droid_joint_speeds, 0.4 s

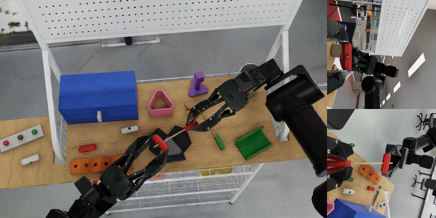R joints -58 -24 54 -46 -28 -22 94, 503 -55 236, -33 82 -47, 87 46 19, 11. L joints -1 46 -37 -109 45 -20 -18, 447 40 264, 57 -80 19, -82 -57 10, 49. Camera 146 60 1100, 43 -5 -90, -11 -99 0

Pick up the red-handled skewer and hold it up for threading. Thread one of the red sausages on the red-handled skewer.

[0.00, 0.00, 0.00, 0.00, 0.00, 0.00, 0.00, 1.00, -0.06, -0.09, -0.04, 0.07, -0.04, 0.03, 0.00, 0.60]
